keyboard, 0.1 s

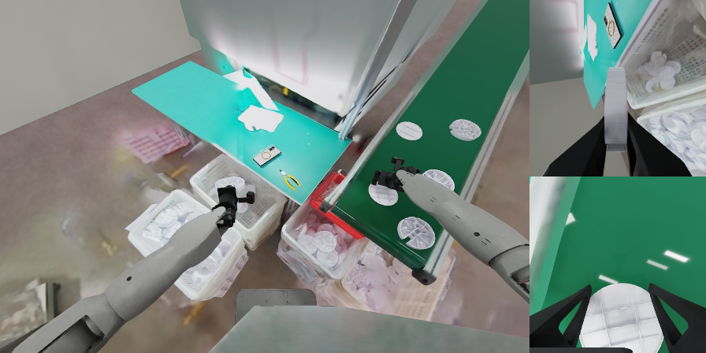R 567 779 454, 19 89 42, 94 -3 -35, 89. L -155 708 382, -7 56 82, 4 83 -56, 22. Base. Camera 816, -1 85 53, 100 1 0

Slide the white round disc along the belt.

R> a1 r1 s4 x1 L> x22
